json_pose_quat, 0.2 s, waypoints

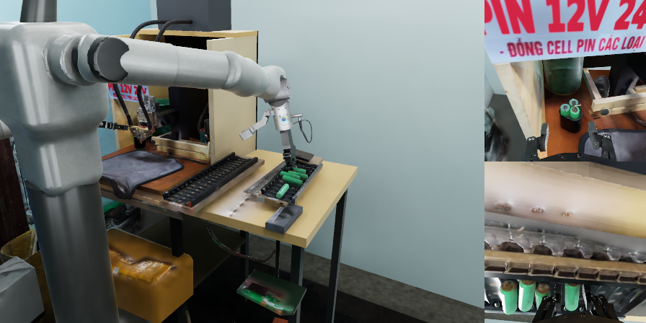R 591 -299 32, 9 -21 -97, 92 39 0, 29. L 364 324 107, 94 7 -34, 7 -100 0, 56. Camera -418 -939 515, 71 60 -36, 65 -76 0
{"right": {"position": [0.591, -0.299, 0.032], "rotation": [0.095, 0.547, 0.829, -0.064], "gripper": 0.029}, "left": {"position": [0.364, 0.324, 0.107], "rotation": [0.019, -0.818, -0.031, -0.574], "gripper": 0.056}}

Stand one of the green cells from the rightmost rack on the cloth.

{"right": {"position": [0.591, -0.298, 0.032], "rotation": [0.094, 0.546, 0.830, -0.064], "gripper": 0.000}, "left": {"rotation": [0.019, -0.818, -0.031, -0.575]}}
